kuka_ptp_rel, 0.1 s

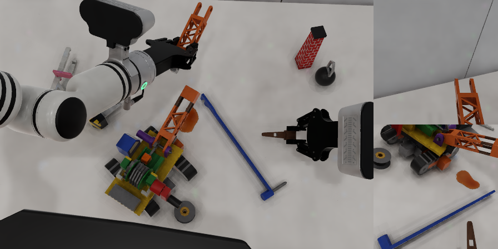R joints 22 66 36 74 -48 32 -117, 345 -243 73, 31 53 -79, 94 -7 32, 17. L joints -89 -97 19 -73 19 33 13, 496 -47 149, 64 -50 -59, -51 -85 16, 27. Camera 97 -34 756, 38 -2 -93, -4 -100 0

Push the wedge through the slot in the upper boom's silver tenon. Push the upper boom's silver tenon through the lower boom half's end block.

R: PTP_REL {A1 -1.23, A2 6.17, A3 5.23, A4 -9.62, A5 4.33, A6 5.07, A7 -5.00}
R: GRIP(2.4)
L: PTP_REL {A1 -0.08, A2 -3.83, A3 1.30, A4 1.78, A5 -1.44, A6 3.37, A7 1.76}
L: GRIP(16.2)
